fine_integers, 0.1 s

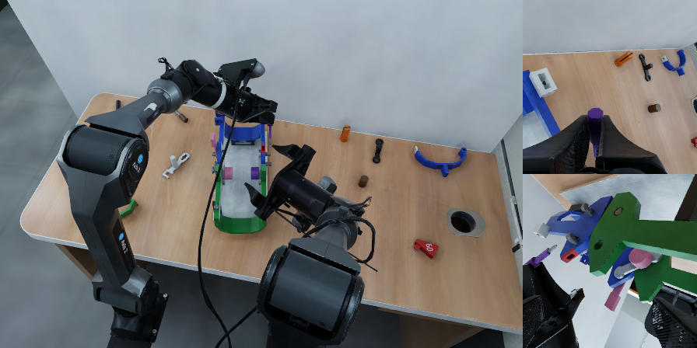R 285 -37 148, 62 68 -40, -78 45 -44, 90. L 418 -16 156, 36 -62 -70, -31 -79 54, 11. Camera -178 -117 807, 56 11 -82, 20 -98 1
28514,-3688,14834,-12299,15670,2132,9012,41777,-1583,15571,24147,-2334,6023,1108

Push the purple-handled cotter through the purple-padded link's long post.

28516,-3696,14841,-12298,15669,2128,9068,41355,-911,15000,24235,-2283,5995,0
